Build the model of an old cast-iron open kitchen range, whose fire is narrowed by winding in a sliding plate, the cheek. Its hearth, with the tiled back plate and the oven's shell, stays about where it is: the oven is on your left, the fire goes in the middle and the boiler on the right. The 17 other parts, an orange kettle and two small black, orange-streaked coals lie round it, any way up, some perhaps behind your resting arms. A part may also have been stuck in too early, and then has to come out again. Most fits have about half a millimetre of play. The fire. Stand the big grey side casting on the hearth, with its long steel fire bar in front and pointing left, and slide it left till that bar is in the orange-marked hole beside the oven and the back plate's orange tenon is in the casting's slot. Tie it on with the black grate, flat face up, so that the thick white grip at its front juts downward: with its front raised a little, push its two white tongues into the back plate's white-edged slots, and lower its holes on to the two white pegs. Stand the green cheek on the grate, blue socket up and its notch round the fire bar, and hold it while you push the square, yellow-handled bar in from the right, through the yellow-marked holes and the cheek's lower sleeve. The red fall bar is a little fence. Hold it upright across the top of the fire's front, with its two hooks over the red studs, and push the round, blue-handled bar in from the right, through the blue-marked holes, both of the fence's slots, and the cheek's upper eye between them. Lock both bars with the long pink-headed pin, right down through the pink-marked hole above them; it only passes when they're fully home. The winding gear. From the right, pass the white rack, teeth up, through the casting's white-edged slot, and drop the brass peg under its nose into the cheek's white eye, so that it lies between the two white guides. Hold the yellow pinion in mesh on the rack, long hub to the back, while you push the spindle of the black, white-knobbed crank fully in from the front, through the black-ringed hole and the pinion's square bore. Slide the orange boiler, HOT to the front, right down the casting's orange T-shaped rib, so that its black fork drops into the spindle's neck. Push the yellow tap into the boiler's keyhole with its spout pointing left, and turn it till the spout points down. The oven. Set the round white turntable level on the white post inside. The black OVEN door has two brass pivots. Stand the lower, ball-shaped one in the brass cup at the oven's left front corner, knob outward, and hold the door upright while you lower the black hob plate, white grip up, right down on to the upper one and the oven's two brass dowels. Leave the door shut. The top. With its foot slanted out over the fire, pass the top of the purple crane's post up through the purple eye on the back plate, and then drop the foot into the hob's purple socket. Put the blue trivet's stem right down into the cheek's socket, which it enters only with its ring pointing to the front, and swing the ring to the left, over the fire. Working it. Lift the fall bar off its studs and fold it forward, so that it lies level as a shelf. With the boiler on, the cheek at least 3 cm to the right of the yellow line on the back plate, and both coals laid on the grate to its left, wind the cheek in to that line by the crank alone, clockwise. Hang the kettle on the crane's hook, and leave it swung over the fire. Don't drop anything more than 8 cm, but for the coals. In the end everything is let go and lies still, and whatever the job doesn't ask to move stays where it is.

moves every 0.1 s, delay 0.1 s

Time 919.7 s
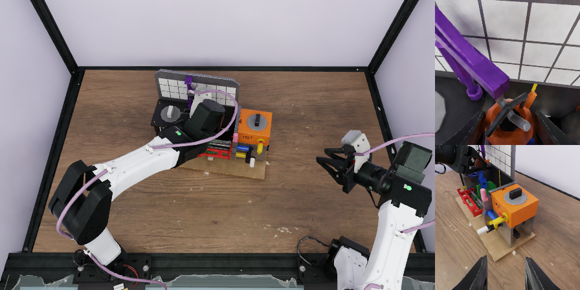C559 R565681348434537565570500571028 L491697393507552585600496494037

L497501497
L497501498
L497501498
L497501497
L497501498
L497501498
L497501497
L497501497
L497501498
L497501498
L497502497499498501523
L497503497499498501522
L497503497499498501521
L497503497
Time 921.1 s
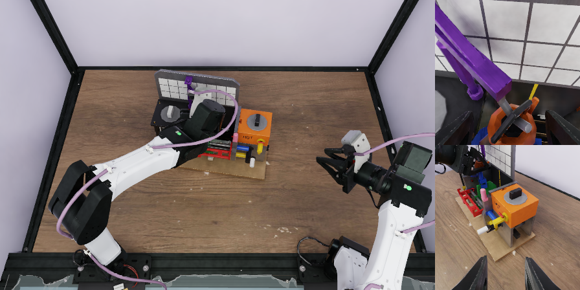C559 R565681348434537565570500571028 L490697393507552585600496495058

L496502492
L494502486498498502500
L491489466497500503500
L489476446497501503500
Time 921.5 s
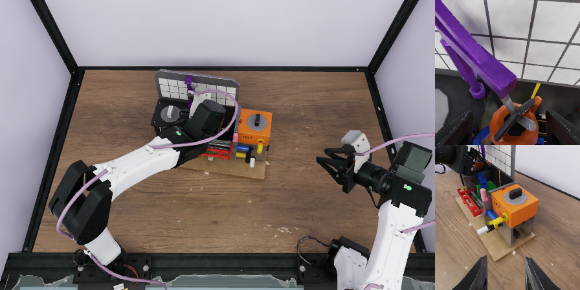C559 R565681348434537565570500571028 L490697392505552585600496496058

L474462446491510505500
L460456458485517507500
L447469465478524511500
L445480465473529514500
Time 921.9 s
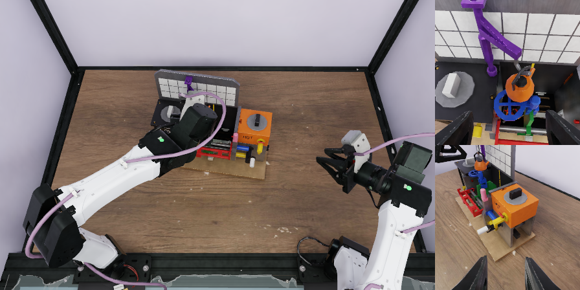C559 R565681348434537565570500571028 L484684380511556582599497488058

L450493452473535513500
L455498443473539510500
L458505439480538504500
L461507438487537498500
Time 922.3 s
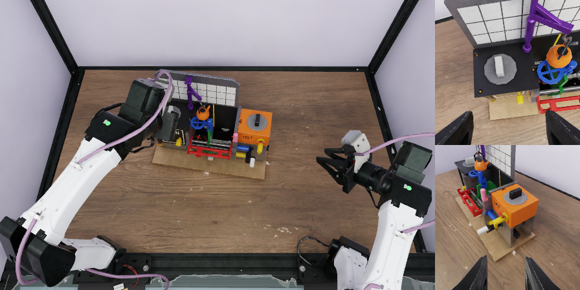C559 R565681348434537565570500571028 L464678373520573565595502468058

L469509444498534492500
L476513451506532489500
L486517457509530487500
L493516462512528485500
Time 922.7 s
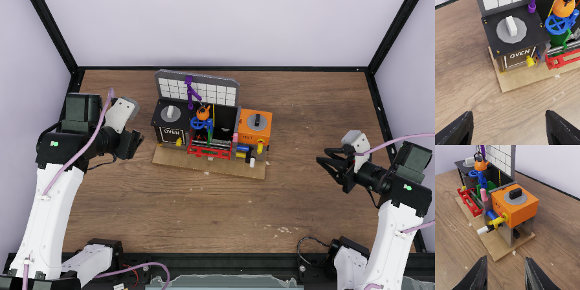C559 R565681348434537565570500571028 L446679360535573558587497451058

L499512467513527485500
L502508471515525484500
L505501476516522484500
L505498478517519483500
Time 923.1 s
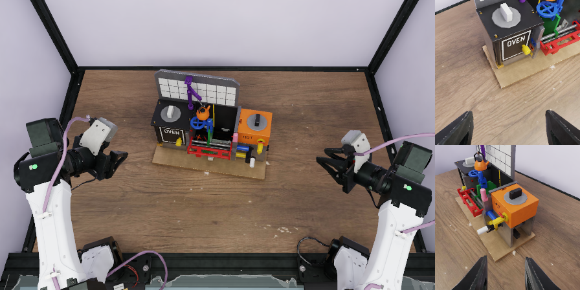C559 R565681348434537565570500571028 L437684352549563560580495441058

L508493481517516484500
L509491485517513484500
L512490488514511486500
L512489489513508487500
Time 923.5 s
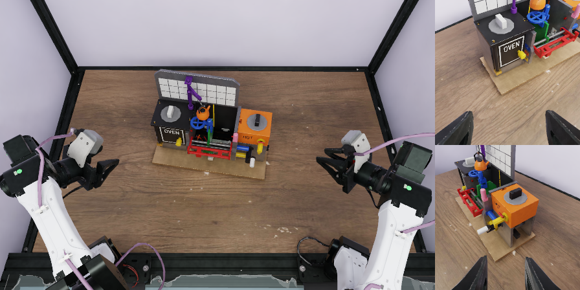C559 R565681348434537565570500571028 L434685349558551563575497434058

L512488492510507489500
L511488494509506491500
L512490496507505491500
L511491496505504491500
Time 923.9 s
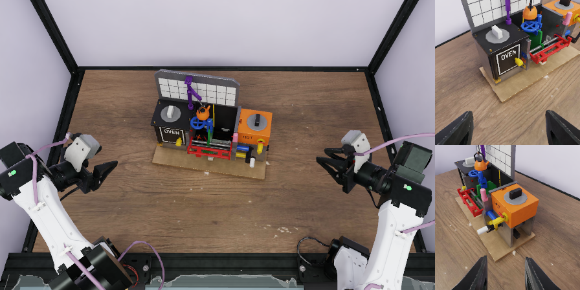C559 R565681348434537565570500571028 L434683348562545564572501430058

L510492496504503491500
L510492496503502491500
L509493496502502491500
L509493496502502491500
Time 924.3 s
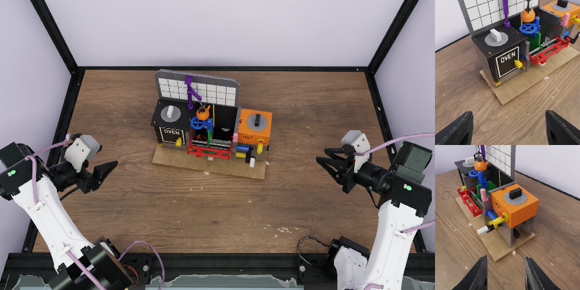C559 R565681348434537565570500571028 L434683348563544564571503429058

L509493496502502491500
L509493497502501491500
L509493497502501491500
L509493497502501491500
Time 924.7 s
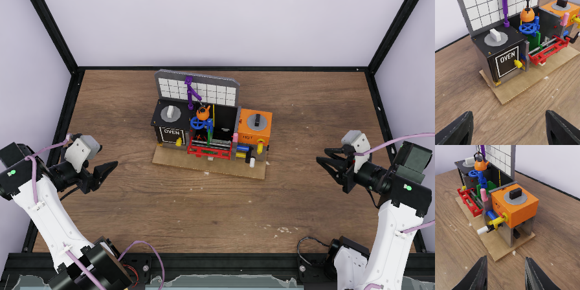C559 R565681348434537565570500571028 L434683348563544564570503429058

L509493497502501491500
L509493497502501491500
L509493497502501491500
L509493497502501491500
L509493497502501491500
L509494497501501491500
L507495497501501493500
L505496498500501494500
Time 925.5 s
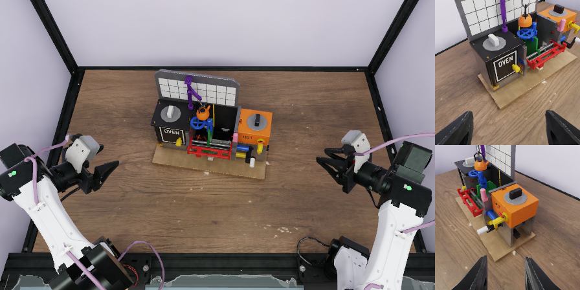C559 R565681348434537565570500571028 L435682347565540564570502429058

L504497498500500496500
L503498498500500497500
L502499498
L502499499
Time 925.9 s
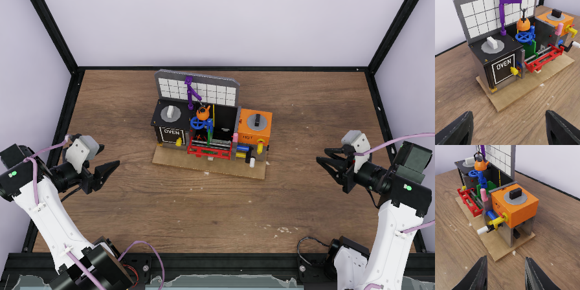C559 R565681348434537565570500571028 L436681347566539564570501428058

L502499499
L502499499
L502499499
L502499499
L502499499
L502499499
L502499499
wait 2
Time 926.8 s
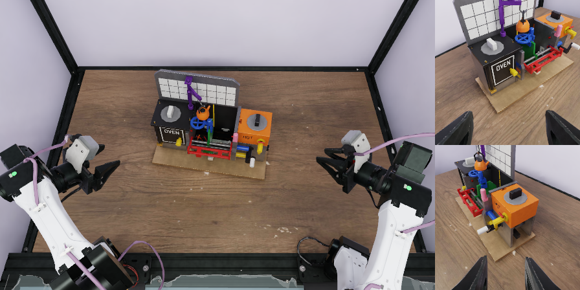C559 R565681348434537565570500571028 L436681347566538565570500428058

hold
hold
hold
hold
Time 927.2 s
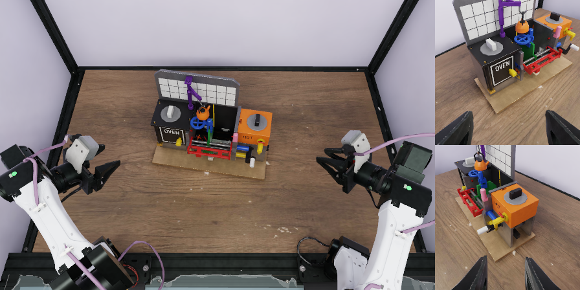C559 R565681348434537565570500571028 L436681347567538564570499428058

done
